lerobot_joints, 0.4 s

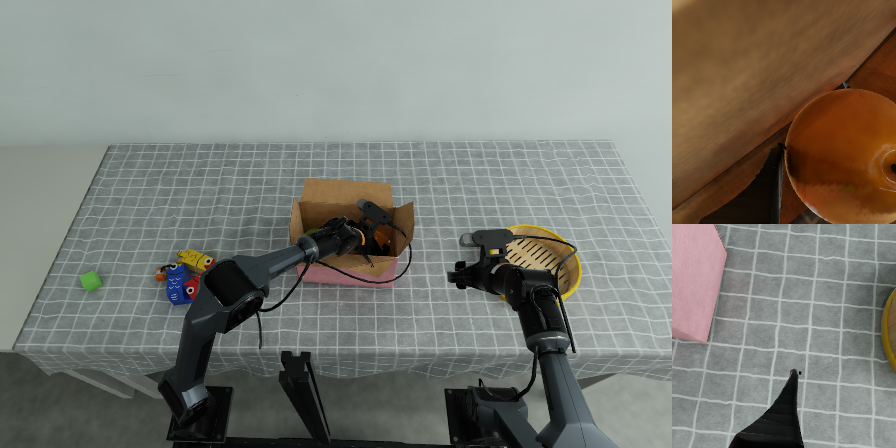R joints -2 56 -46 4 51 -8, 248 -284 187, 57 4 -82, 7 -100 0, 60. L joints -46 120 -92 7 31 -10, 387 -79 62, 40 -35 -85, -66 -75 0, 80. Camera -154 -21 939, 57 3 -82, 2 -100 -2
{"right_j1.pos": -1.5, "right_j2.pos": 56.5, "right_j3.pos": -46.3, "right_j4.pos": 4.5, "right_j5.pos": 50.6, "right_j6.pos": -8.1, "right_grip.pos": 60, "left_j1.pos": -45.8, "left_j2.pos": 120.0, "left_j3.pos": -91.6, "left_j4.pos": 6.9, "left_j5.pos": 31.5, "left_j6.pos": -9.9, "left_grip.pos": 81}

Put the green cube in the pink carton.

{"right_j1.pos": -1.5, "right_j2.pos": 56.5, "right_j3.pos": -46.3, "right_j4.pos": 4.5, "right_j5.pos": 50.6, "right_j6.pos": -8.1, "right_grip.pos": 61, "left_j1.pos": -45.6, "left_j2.pos": 113.8, "left_j3.pos": -92.7, "left_j4.pos": 5.3, "left_j5.pos": 38.6, "left_j6.pos": -7.9, "left_grip.pos": 81}
